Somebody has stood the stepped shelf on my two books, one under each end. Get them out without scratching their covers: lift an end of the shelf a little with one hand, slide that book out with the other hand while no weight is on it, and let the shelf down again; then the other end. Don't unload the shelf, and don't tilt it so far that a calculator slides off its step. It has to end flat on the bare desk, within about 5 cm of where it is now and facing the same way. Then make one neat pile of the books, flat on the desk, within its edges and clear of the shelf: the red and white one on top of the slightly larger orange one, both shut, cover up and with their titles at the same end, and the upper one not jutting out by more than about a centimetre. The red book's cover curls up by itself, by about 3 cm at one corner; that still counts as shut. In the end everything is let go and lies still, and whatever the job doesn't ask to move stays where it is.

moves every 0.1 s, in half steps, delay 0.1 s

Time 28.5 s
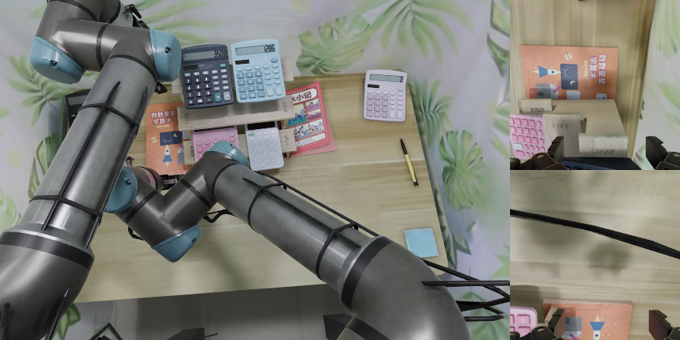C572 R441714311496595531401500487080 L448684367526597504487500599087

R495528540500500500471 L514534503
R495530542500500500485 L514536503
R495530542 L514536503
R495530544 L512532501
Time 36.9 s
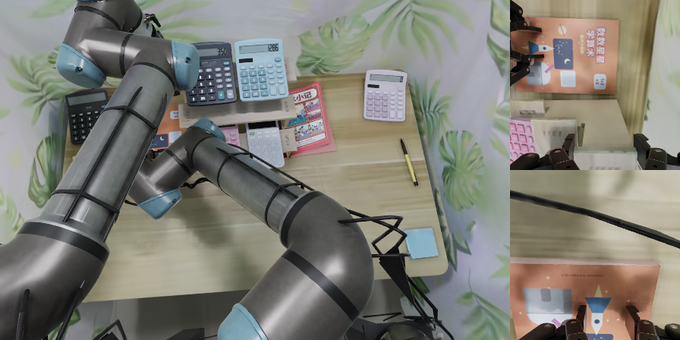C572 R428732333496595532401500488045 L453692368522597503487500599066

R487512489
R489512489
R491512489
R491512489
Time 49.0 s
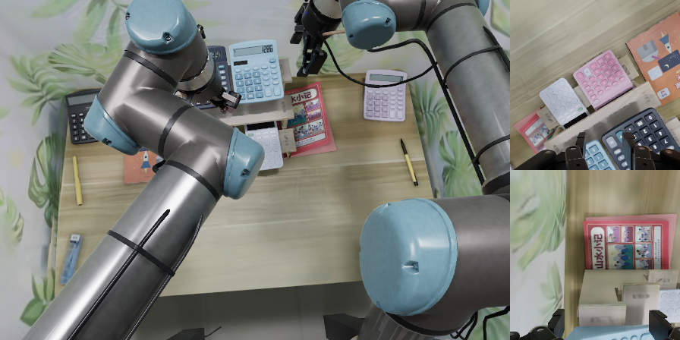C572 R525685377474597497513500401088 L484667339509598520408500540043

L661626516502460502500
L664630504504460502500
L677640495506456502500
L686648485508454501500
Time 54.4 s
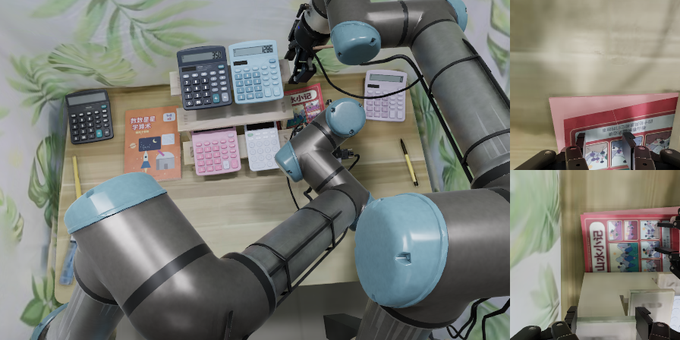C572 R523695377474597497511500401064 L542732350497595531401500488043

R500502498
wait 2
R498500498
R498498498
R496496498500498498490
R496496498
R496494498
R496494500
R496492500500500496490
R496492500
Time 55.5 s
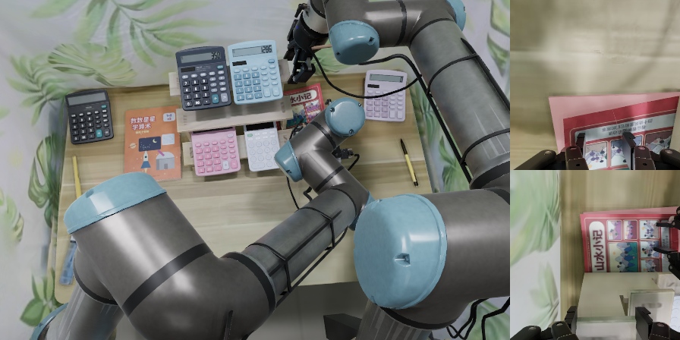C572 R522695377475597497511500401064 L542732350497595531401500488043

R496492500
R496494500
R496494500
R496494500500500498490
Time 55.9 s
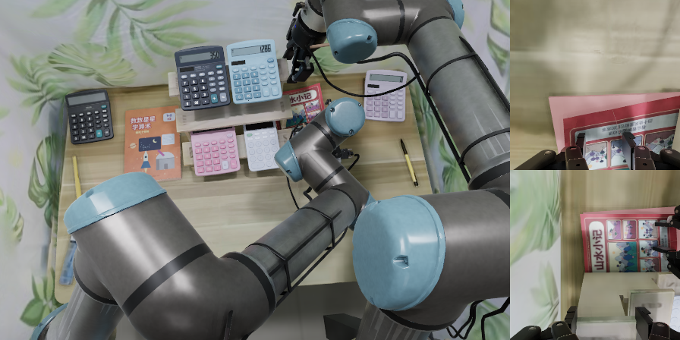C572 R522694376477597497511500401064 L542732350497595531401500488043

R496494500
R496492500500498496490
R496492500
R498494500
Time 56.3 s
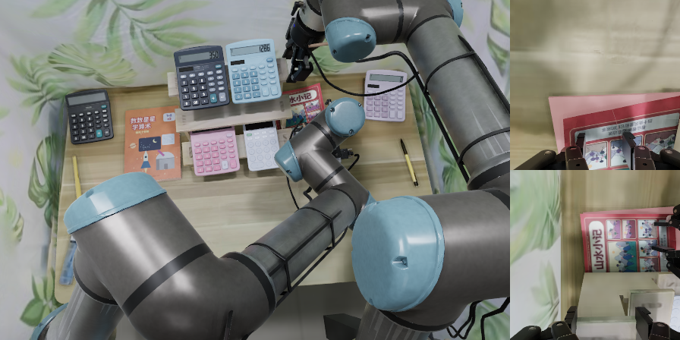C572 R521693376478597497511500401064 L542732350497595531401500488043

R498496500
hold
hold
hold
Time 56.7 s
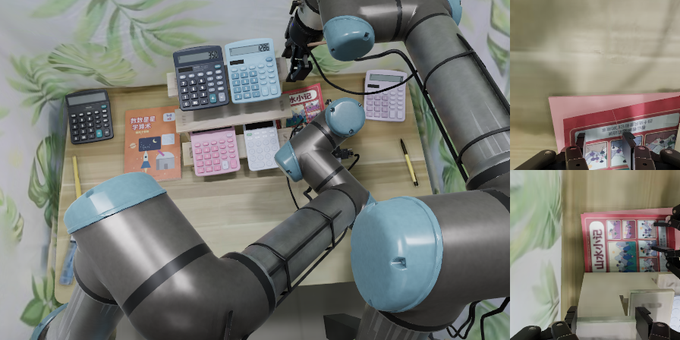C572 R521693376479598497511500401064 L542732350497595531401500488043

hold
L500502500
L500506500
L500510502
L500514502
L500514502
L500514502
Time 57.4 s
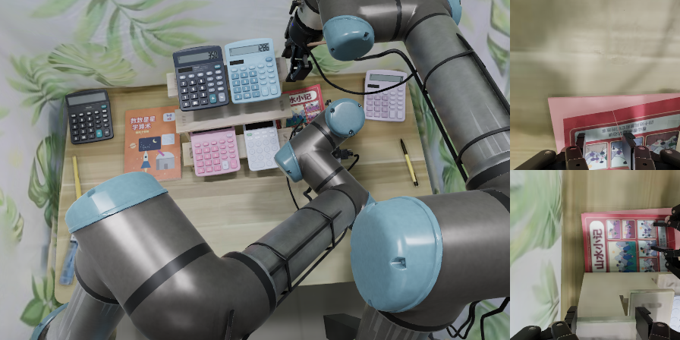C572 R521693376479598497512500401064 L542732350497595531401500488043

L500512502
L498512500
L510510497
L521508493
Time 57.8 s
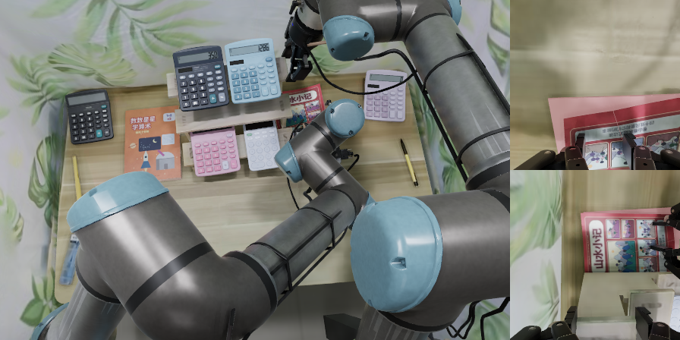C572 R521693376479598497512500401064 L542732350497595531401501488044

L523508492
L531506488
L537506485
L543506485
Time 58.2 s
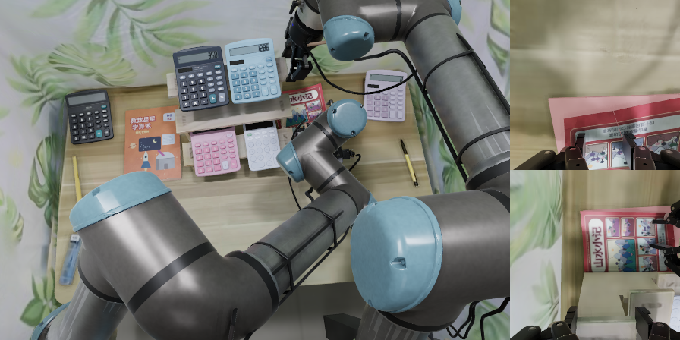C572 R521693376479598497512500401064 L544732350497595531401501488044

L543508485
L537508487
L541508487
L537508487
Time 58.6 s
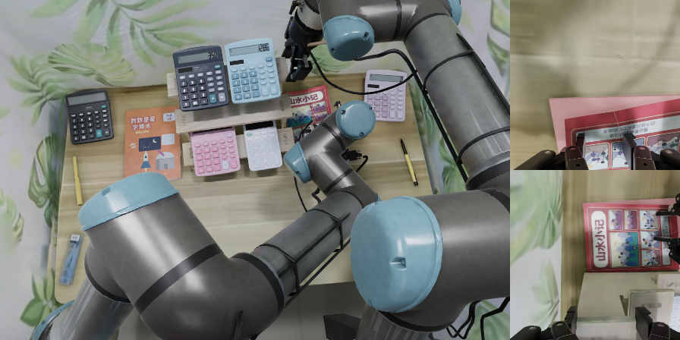C572 R521693376479598497512500401064 L548732349497595531401501488043

L531508488
L527508490
L525508490
L529508490
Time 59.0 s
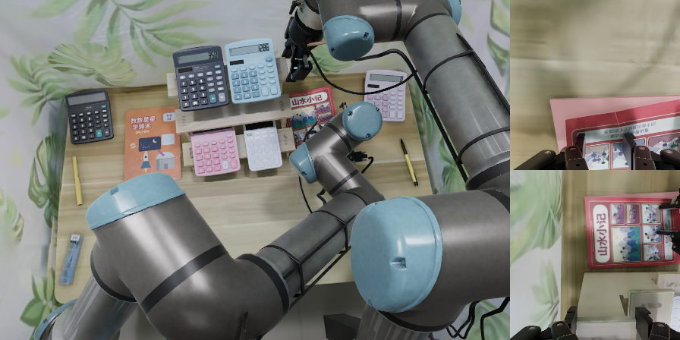C572 R521693376479598497512500401064 L551732349497595531401501488043

L527508490
L523508492
L525508492
L523508492
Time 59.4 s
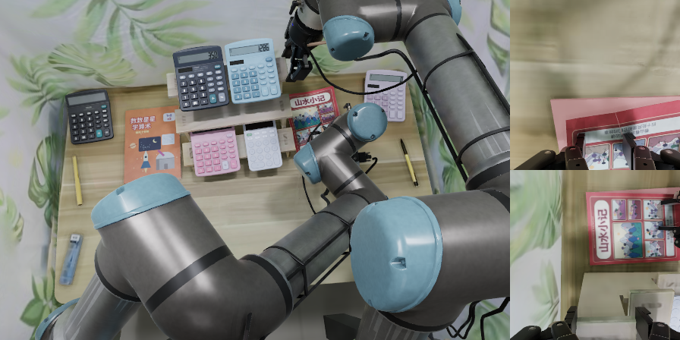C572 R521693376479598497512500401064 L553732348497595531401500488043

L517508491
L515508493
L513508493
L511508493
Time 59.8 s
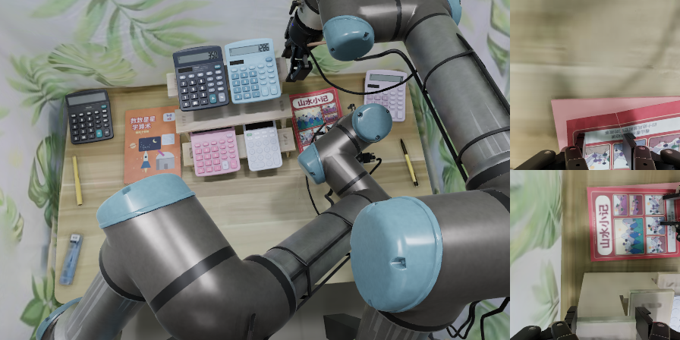C572 R521693376479598497512500401064 L555732348497595531401501488044

L511508493
L511506493
L511506493
L511506493
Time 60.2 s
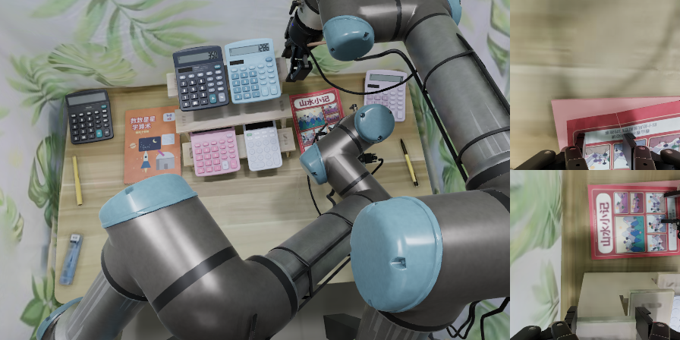C572 R521693376479598497512500401064 L556732348497595531401501488044

L511506493
L511506493
L510506495
L508506495
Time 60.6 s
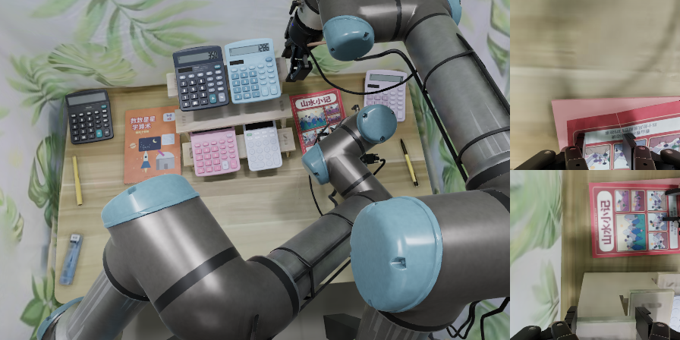C572 R521693376479598497512500401064 L557732347497595531401501488044

L506506494
L506506496
L504506496
L504506496
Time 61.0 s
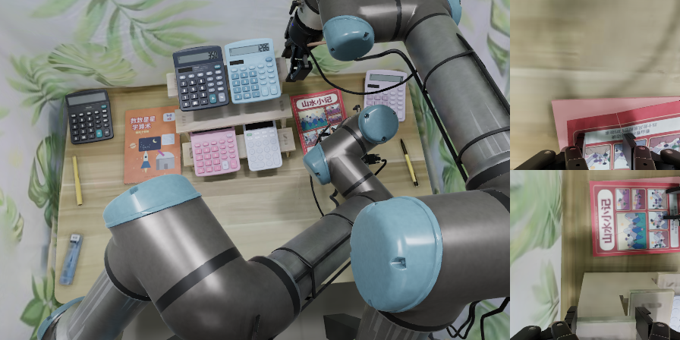C572 R521693376479598497512500401064 L558732347497595531401500488043

L500500500
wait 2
L498496502
L498494502
L498492502
L498492504
L498492504
L500492504
L500492504
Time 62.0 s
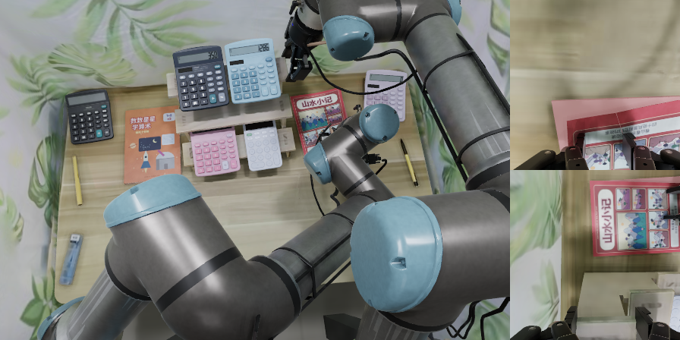C572 R521693376479598497512500401064 L558732347496595530401500489043

L500492504
L500492504
L500494504
L500494502
L500494502
L500496502
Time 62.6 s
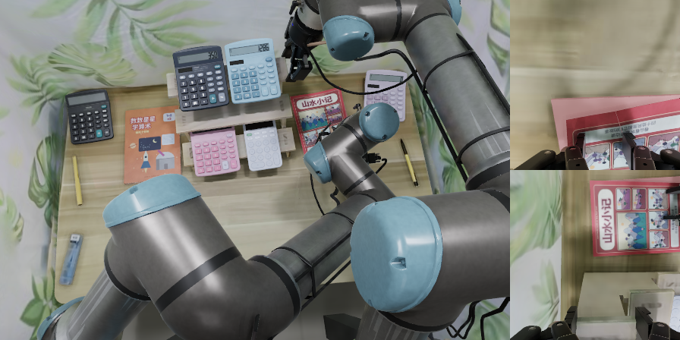C572 R521693376479598497512500401064 L558732347496595530401500488043

hold
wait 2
R506510500500500504490 L502488500
R512520501499500508490 L502480500
R512522501499500510490 L502480500
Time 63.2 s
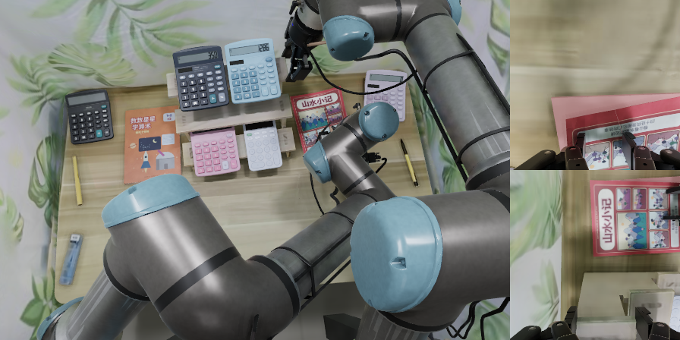C572 R521693376478598497512500401064 L558731347497595531401500488043

R514522501499502510490 L500474498
R512520501499502508490 L500470498
R508514501500500506524 L500476498
R506510500500500504524 L500482498
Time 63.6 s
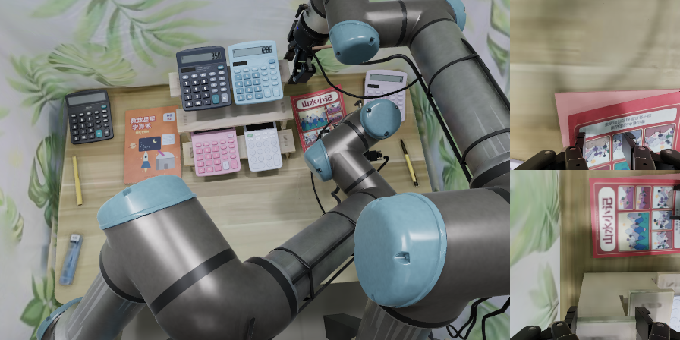C572 R523696377475597497511500401064 L558728347497595531401500488043

R504504500500500502524 L500490498
R502502500500500502524 L500494498
R502502500500500500519
hold
